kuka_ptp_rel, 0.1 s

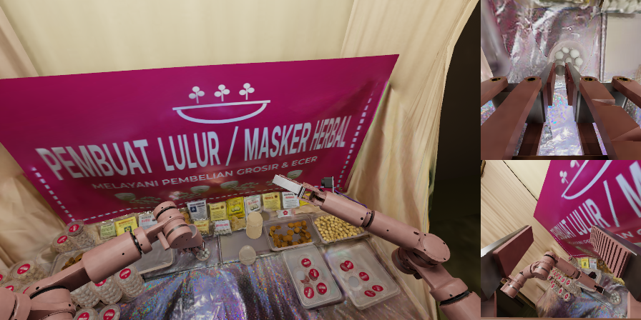R joints -98 79 88 -113 107 40 -40, 450 -87 454, 46 88 13, 71 -28 -65, 68. L joints -109 -109 126 -72 5 79 -61, 484 157 56, 21 -10 -97, 11 -99 12, 12. Torso joints 216. Base. Camera 57 1 833, 77 0 -63, 1 -100 0

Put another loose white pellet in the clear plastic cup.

R: GRIP(68.8)
L: GRIP(6.7)
